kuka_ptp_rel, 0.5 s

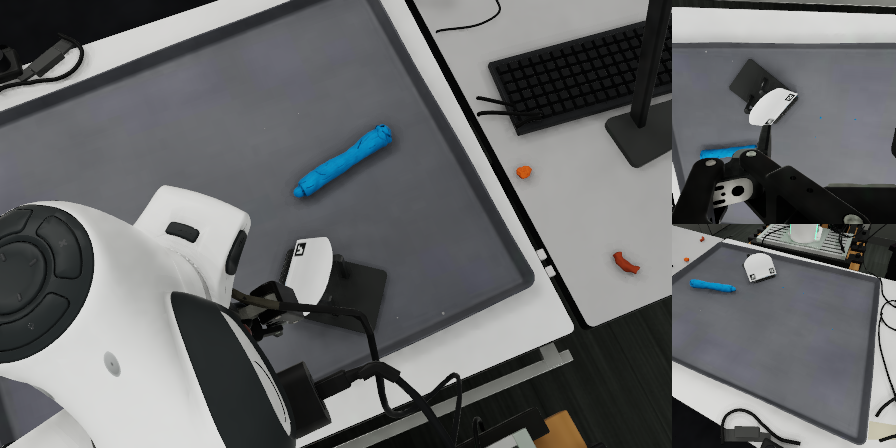R joints 3 -50 13 -143 2 94 9, 283 77 386, 3 -13 -99, -3 99 -13, 88. Camera 153 27 1006, 31 -12 -94, -37 -93 0

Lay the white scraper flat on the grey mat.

PTP_REL {A1 -1.90, A2 3.84, A3 -5.83, A4 -7.68, A5 3.17, A6 14.48, A7 -0.98}
GRIP(39.4)
